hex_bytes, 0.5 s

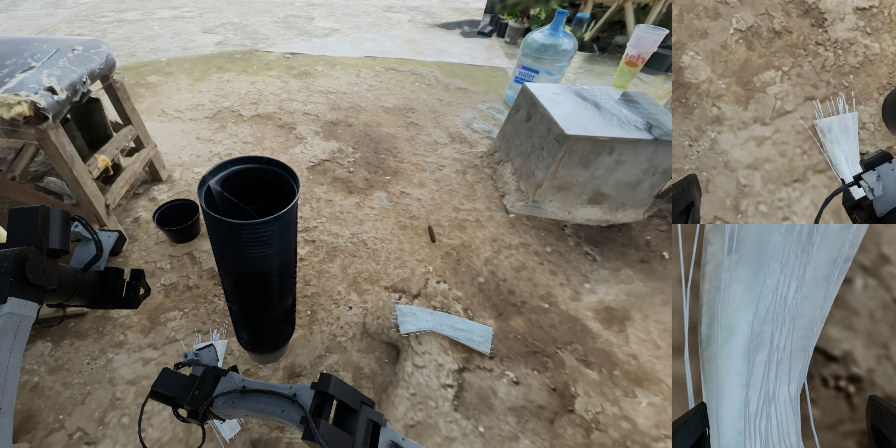R -258 844 282, -19 87 45, 89 -4 45, 75. L -389 539 348, 0 87 49, 100 1 0, 98. Camera 861, 2 71 70, 100 -3 0

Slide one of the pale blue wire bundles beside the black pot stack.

7D38068A77D47CA82DA78800800800800800800000
